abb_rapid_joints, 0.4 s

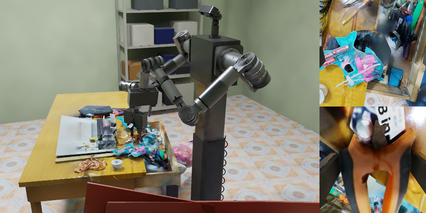R joints 153 -101 -133 -51 35 106 11, 470 -44 17, 0 0 -100, 51 -86 0, 56. L joints -138 -94 140 -99 -47 113 19, 477 103 208, 2 -25 -97, -100 2 -3, 80. Camera 935 1682 855, -32 -88 -34, -94 34 0
T_ROB_R: MoveAbsJ [153.2,-101.1,-133.2,-50.7,34.7,105.6,11.5], vmax, fine, tool0;
T_ROB_R: g_MoveTo 56.0;
T_ROB_L: MoveAbsJ [-137.9,-94.3,140.5,-98.9,-46.9,113.3,19.3], vmax, fine, tool0;
T_ROB_L: g_MoveTo 80.0;

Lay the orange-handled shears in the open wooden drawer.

T_ROB_R: MoveAbsJ [153.5,-100.8,-132.8,-52.2,34.8,107.1,11.7], vmax, fine, tool0;
T_ROB_R: g_MoveTo 15.2;
